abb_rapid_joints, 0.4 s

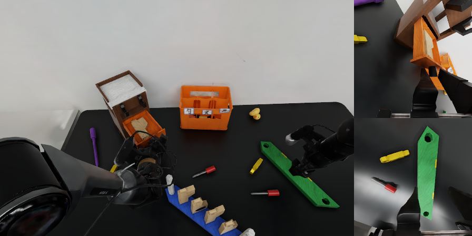R joints -10 102 -45 12 29 -50, 299 -336 59, 15 8 -99, 47 -88 0, 67. L joints -44 109 -36 -60 -48 -36, 363 131 112, 86 1 -50, 42 -58 70, 32. Camera 27 36 628, 65 3 -76, -1 -100 -4
T_ROB_R: MoveAbsJ [-10.3,101.8,-45.3,11.6,28.8,-49.8], vmax, fine, tool0;
T_ROB_R: g_MoveTo 67.2;
T_ROB_L: MoveAbsJ [-44.1,109.0,-35.8,-59.6,-47.6,-36.2], vmax, fine, tool0;
T_ROB_L: g_MoveTo 32.0;

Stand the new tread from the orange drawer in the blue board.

T_ROB_R: g_MoveTo 67.8;
T_ROB_L: MoveAbsJ [-44.3,107.9,-35.6,-60.3,-47.3,-35.4], vmax, fine, tool0;
T_ROB_L: g_MoveTo 34.3;
